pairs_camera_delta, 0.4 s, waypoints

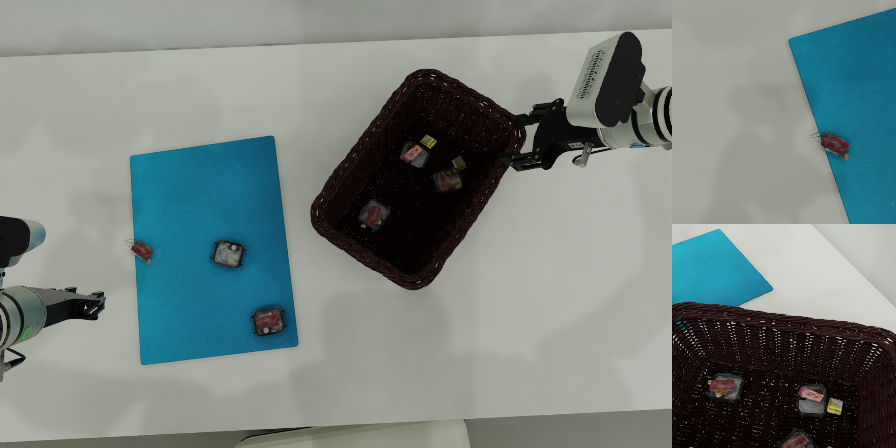R 237 -111 807, -52 0 86, 41 -88 24, 53. L -311 90 762, 5 -2 100, 99 16 -5, 28. Camera 912, 0 -26 -96

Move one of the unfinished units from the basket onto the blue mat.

R: position x=-39 y=+18 z=+52 rotation rx=-0.8 ry=+7.5 rz=+4.4 grip=-1 | L: position x=-31 y=-8 z=-15 rotation rx=-1.2 ry=-2.1 rz=-6.6 grip=-1
